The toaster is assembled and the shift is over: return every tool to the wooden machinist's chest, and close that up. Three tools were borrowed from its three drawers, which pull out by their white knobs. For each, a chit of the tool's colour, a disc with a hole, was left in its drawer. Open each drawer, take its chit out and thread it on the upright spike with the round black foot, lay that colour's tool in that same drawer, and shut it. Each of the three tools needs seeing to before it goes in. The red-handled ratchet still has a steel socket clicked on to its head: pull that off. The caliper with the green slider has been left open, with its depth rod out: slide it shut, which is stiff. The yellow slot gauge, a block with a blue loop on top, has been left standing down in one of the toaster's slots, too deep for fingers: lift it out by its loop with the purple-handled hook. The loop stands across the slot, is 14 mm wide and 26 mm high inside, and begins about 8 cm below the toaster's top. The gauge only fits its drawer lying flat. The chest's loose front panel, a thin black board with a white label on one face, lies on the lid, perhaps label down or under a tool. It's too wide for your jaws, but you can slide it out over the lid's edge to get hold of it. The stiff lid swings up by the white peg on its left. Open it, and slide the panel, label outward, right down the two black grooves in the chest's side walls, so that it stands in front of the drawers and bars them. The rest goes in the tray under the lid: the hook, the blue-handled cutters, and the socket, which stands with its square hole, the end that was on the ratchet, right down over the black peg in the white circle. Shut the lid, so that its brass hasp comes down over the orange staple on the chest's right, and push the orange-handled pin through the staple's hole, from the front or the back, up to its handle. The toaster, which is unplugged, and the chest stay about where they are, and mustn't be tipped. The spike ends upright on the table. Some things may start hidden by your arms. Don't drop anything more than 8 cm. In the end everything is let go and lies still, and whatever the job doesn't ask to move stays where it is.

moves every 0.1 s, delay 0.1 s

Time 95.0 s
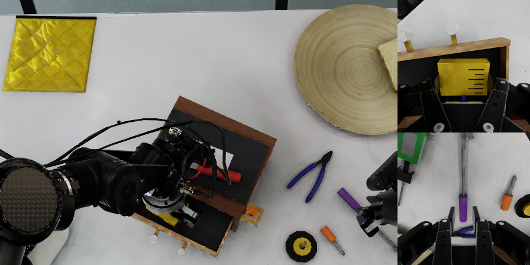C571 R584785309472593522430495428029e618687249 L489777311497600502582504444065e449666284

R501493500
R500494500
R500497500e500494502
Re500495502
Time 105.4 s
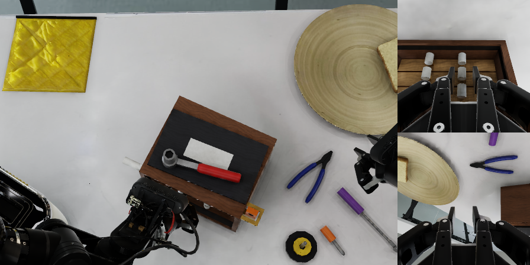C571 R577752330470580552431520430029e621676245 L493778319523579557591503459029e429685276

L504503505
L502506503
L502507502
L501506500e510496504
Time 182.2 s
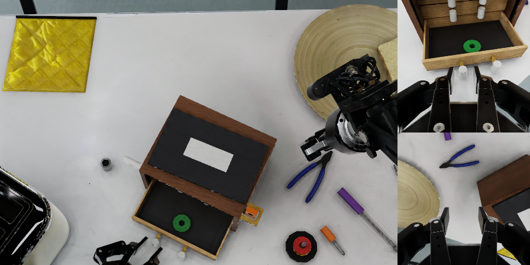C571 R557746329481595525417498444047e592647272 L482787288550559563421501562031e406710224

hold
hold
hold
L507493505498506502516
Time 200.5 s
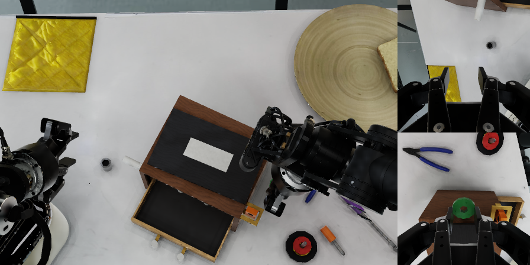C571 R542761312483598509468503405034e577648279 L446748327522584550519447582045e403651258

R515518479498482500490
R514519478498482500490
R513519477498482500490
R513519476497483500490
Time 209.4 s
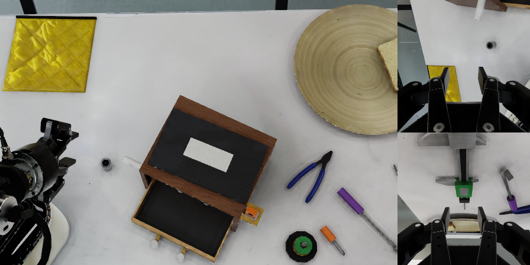C571 R611785304480567571404501472045e621675245 L446748327522584550519447582045e403651258

hold
hold
hold
hold
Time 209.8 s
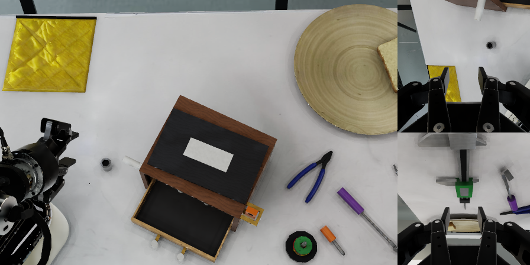C571 R610785304480567572404501472045e621676245 L446748327522584550519447582045e403651258

hold
R499509502
R498516504499499500500
R496517504
R497513504
R497510503e500512497
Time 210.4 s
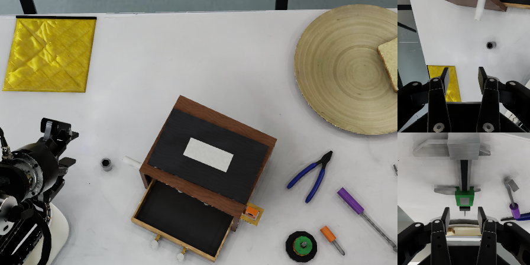C571 R610790306479568571404501471045e620680247 L446748327522584550519447582045e403651258

R498506503500499501500e501509494
R501507500
R500507501
R498507502
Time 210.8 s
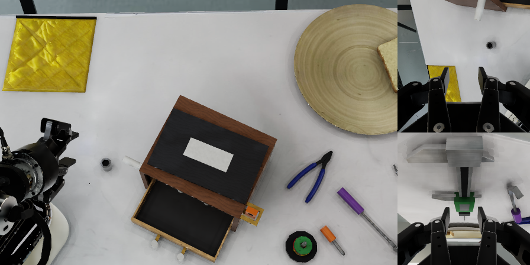C571 R610793307478568571405501470045e619684247 L446748327522584550519447582045e403651258

R499507502
R499506502
R498503501e501505495
Re502503494
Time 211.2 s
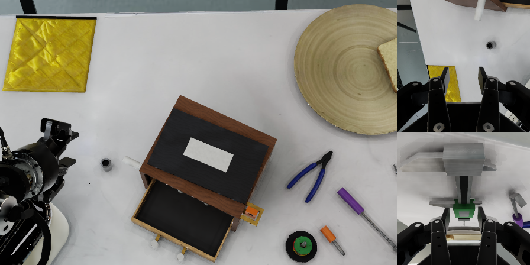C571 R609795308478567571405500469045e619686247 L446748327522584550519447582045e403651258

R503500498
R502500499
hold
hold
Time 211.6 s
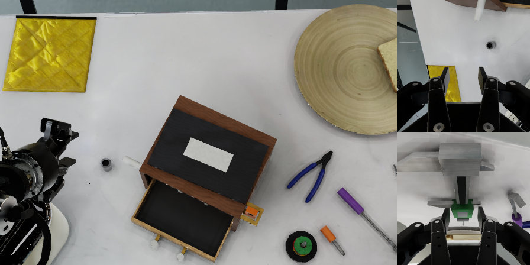C571 R609796307478567571405500470045e619686246 L446748327522584550519447582045e403651258

R501500500500500500460
R501500500500500500460
R501500500500500500468
R500500500500500500472
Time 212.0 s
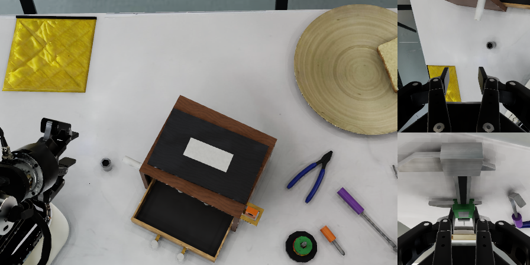C571 R609796307478567571405500470028e619686246 L446748327522584550519447582045e403651258

R500500500500500500472
R500500500500500500472
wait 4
R500487500 L509498493493501499500
R500473500 L518496485486502499500
R492468508501497500490 L521490488487503499500
R483470512500495500490 L519490489489503499500
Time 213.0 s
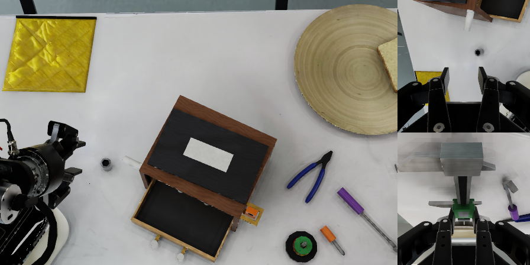C571 R608788307477568569405500468028e621680244 L451748321524591535519461590045e405648259

R480475512500495501490 L515492491491502500500
R478477514500494501490 L514492491492502500500
R473478514500492500490 L515491489491502500500
R470477516500492501490 L516491488490501499500
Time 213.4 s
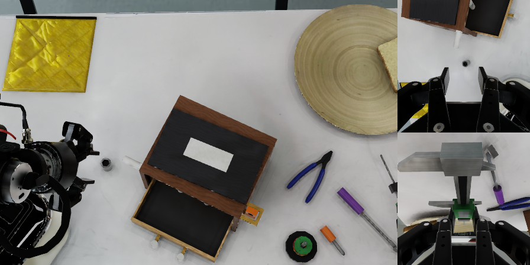C571 R600781310471570566408498461028e621674243 L456746316525594522521473594045e408646261

R470478515500493501490 L516491488490501499500
R469478515500492500490 L515491487490502500500e518486508
R469479515500492500490 L515490488491502500500e520484509
R469479515501492500490 L512490497496502500500
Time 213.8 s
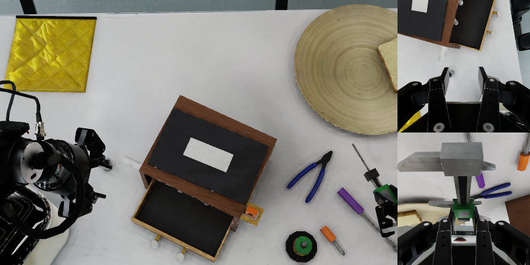C571 R587773314464571561412497452028e621670244 L462743309527596506521488597045e413643264

R467480513500492500490 L505496501
R466480512500492500490
R465480512500492500490 Le508491501
R465481510500491500490 Le510489501
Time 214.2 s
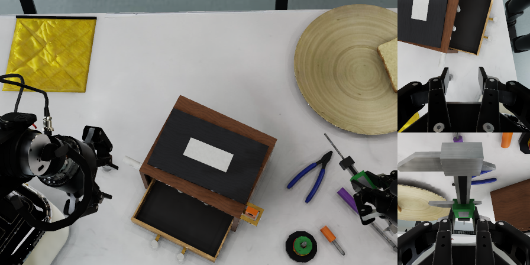C571 R574766319458573555419497442028e620668246 L463742308527596502521492597045e416640265

R465481510500491500490 L503495504
R464482509500491499490
R462483508500491499490
R462483507500491500490 Le510490501
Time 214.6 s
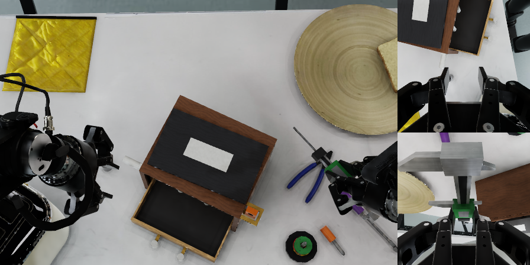C571 R561759321453574548426497433028e617667251 L464741309527596503523491597045e418638265

R462485505499491499490 Le512489501
R461488503499491498490 L503497503
R460488502499491499490
R461490500499490499490
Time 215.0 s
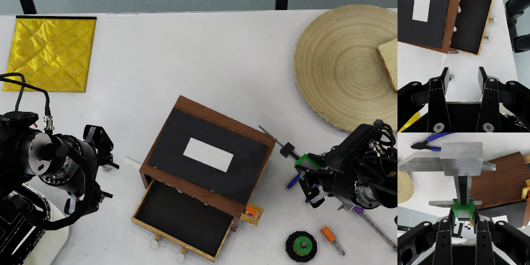C571 R548755322450576542433497426028e614667258 L464741309527596503523490597045e420636266

R461492500499490498490
R461493500499491498490 Le511491501
R460493499500490498490e483504522 Le512490501
R460495497499490498490 L503497502
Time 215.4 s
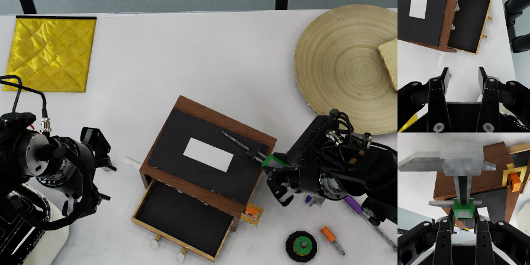C571 R534753321448579533443497418028e607667266 L464741309527596503522491597045e421635266

R461496496499491499490
R461496495499491499490
R461496495500491498490
R461497495500491498490 Le510493501
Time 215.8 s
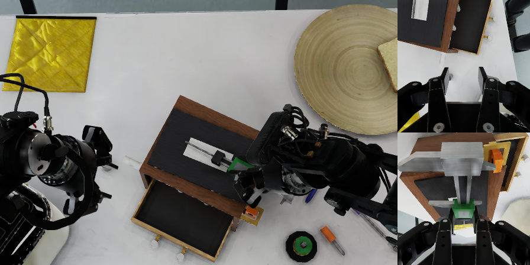C571 R519752318447581525453496412028e599669274 L464741309527596503523491597045e423634266

R461497493500491498490 Le511493501
R461497492500491499490 L502498502
R461497492500491499490
R461498492500492498490
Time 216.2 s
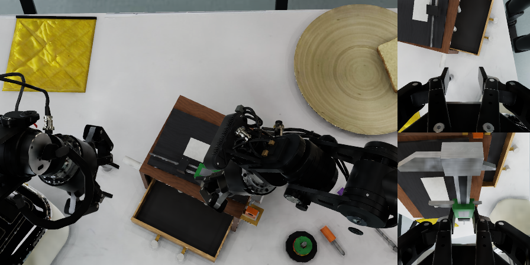C571 R503751315446583518465497407028e587669282 L464741309527596503523490597045e425632266

R460497491501492499490
R464497491501492499490 Le509494500
R477498494501495499490 Le510494500
R481498495501496500490 L502498501
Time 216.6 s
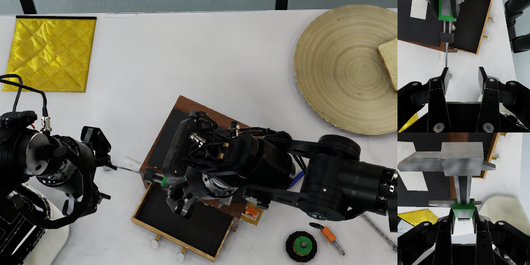C571 R492751312446583513473498404028e577669285 L464741309527596503522491597045e426631266

R481498495500496499490e481493504
R481498494500496499490e481491503
R485498496502496500490
R488499497501497500490
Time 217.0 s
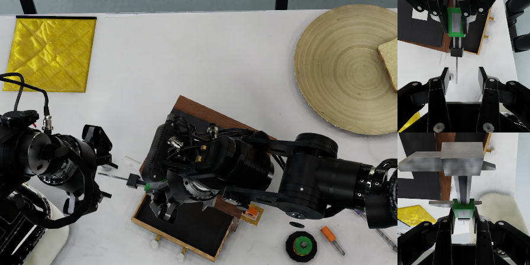C571 R485750310447584511477498403028e571668287 L464741309527596503522490597045e427630266

R490499498 Le509495501
R491499498501498499490 Le510495501
R492499498 L502499501
R492498498
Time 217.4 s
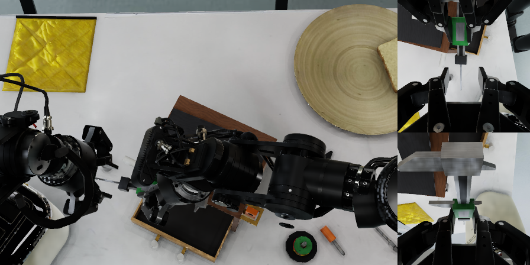C571 R482751309447584510479499402028e568668287 L464741309527596503523490597045e429629266

R492498498500498500490
R493498498e492494500
R496499500e495494500
R498499500 Le506497500
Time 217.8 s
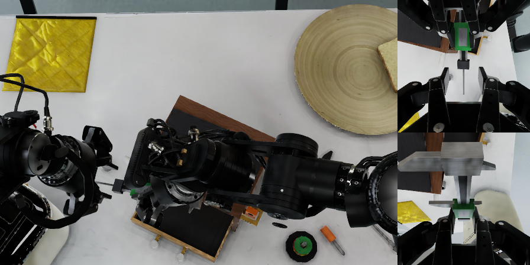C571 R480750309447584509481499402028e565667287 L464741309527596503523491597045e430629267

Le505497500
hold
hold
hold
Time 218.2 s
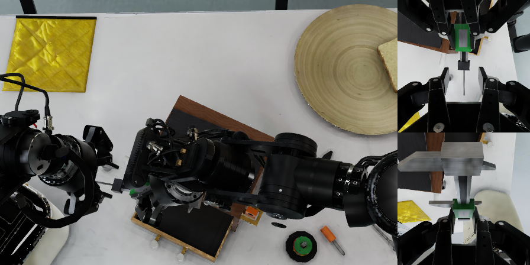C571 R479750309447584509481499402028e565666287 L464741309527596503523490597045e431629267

hold
hold
hold
R500500500507498498490 L503509500
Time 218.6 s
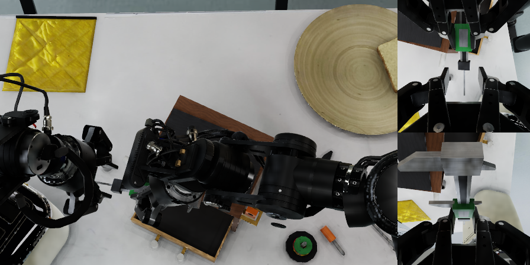C571 R479750309447584509481499402028e565666287 L464741309527596503522490597045e431629267

R500500500513496497490 L505517501500501499500
R499500498510496497490 L504516498
R500500498503498499490 L502514498
L503513499
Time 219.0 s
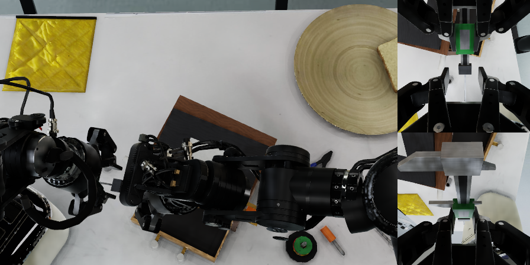C571 R479750309449584518485512402028e564665287 L465746310528596504523490597045e432632269

L503512498
L502510498
L502508499500501499500
L502507499
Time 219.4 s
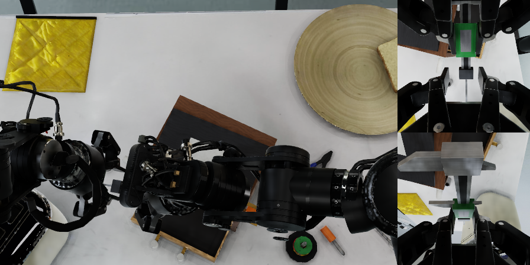C571 R479750309449584518485512402028e564665287 L466750310528596504524489597045e433634272

L502507499
L502508499e507503504
L502507499e508502504
L501504498
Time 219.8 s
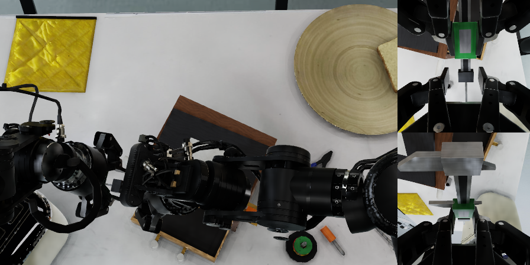C571 R479750309449584518485512402028e564665287 L467752310529596504524489597045e434635273

L500501498
L500501498
hold
hold
L500501499499500500460
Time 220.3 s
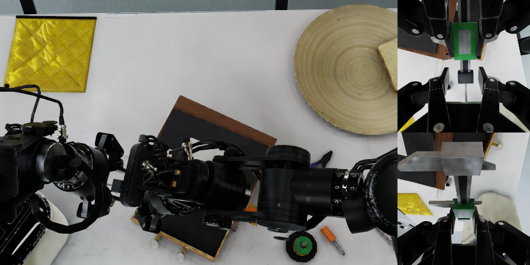C571 R479750309449584518485512402028e564665287 L467753310529596504524489597045e435636273

L500501499499500500460
L500500500500500500468
L500500501500500500478
L500500500500500500478
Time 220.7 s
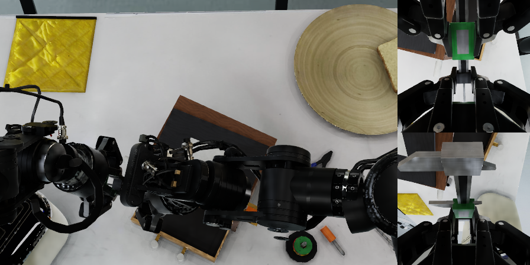C571 R479750309449584518485512402028e565665287 L467753310529596503524490597022e435636273

L500500500500500500478
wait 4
R508498498
R516495496
R521494495
R520494495
R513495497
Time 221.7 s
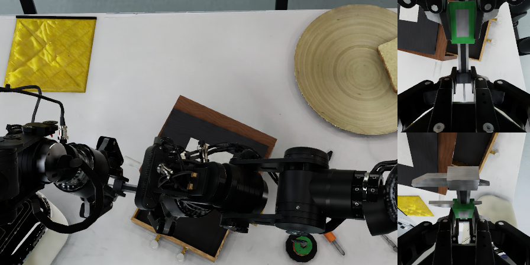C571 R485748308449584518485512402028e570663286 L467753310529596503524490597022e435636273

R510496498
R510496498
R510496498
R508497498
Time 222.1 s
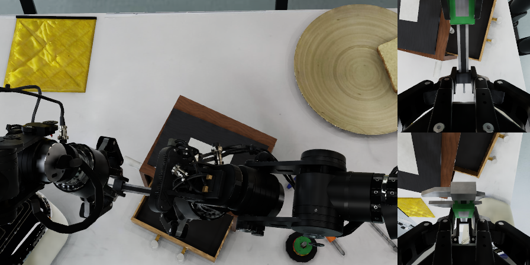C571 R490747307449584518485512402028e575662285 L467753310529596503524490597022e435636273

R506497499
R506497499
R507497498
R507497498
